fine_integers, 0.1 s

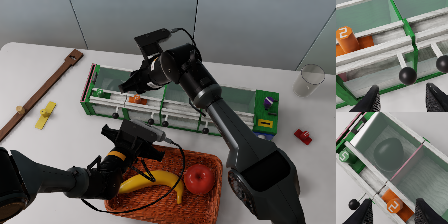R 431 86 189, 23 48 -85, 62 -74 -25, 36. L 338 68 111, 79 -22 -57, -31 -95 -7, 35. Camera 20 -35 939, 41 5 -91, 12 -99 0
43056,8643,18923,-25555,-8361,-5290,3580,33752,6767,11058,26680,-4698,14129,3508

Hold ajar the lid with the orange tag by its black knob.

42773,8915,19105,-25482,-8479,-5290,3612,34870,5780,10670,26511,-4748,14500,3630
